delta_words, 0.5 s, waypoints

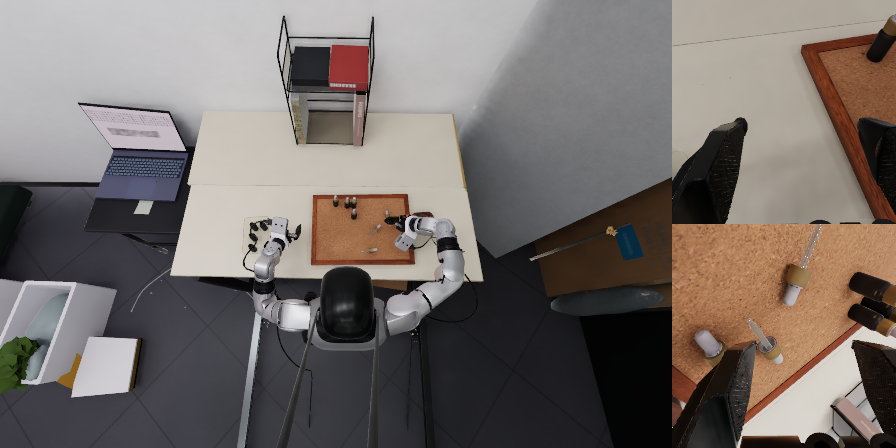R 199 952 361, -52 79 32, -78 -59 21, 56. L -177 935 355, 24 51 82, 97 -6 -25, 64. Camera 1045, -1 93 36, 100 1 0

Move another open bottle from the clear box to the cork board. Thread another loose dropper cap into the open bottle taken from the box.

R right 37 down 22 away 21 tipaway 5 ccw 11 tipright 34 open 1 L left 146 down 13 near 30 tipnear 5 ccw 31 tipleft 3 open 1
